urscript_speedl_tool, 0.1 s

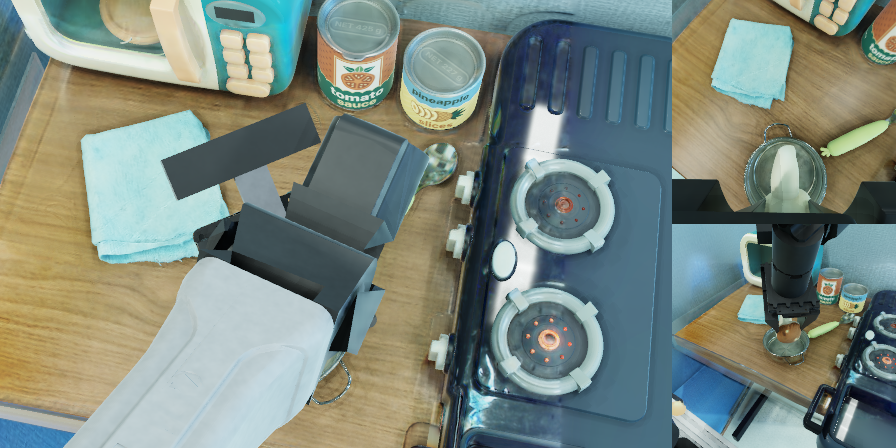R -30 682 215, -20 89 42, 91 0 42, 36. Camera 756, 0 92 40, 100 0 0

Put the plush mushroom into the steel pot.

speedl(in_tool([-0.014, 0.003, 0.029, 0.00, 0.00, 0.00]), a=5)
rq_move(153)
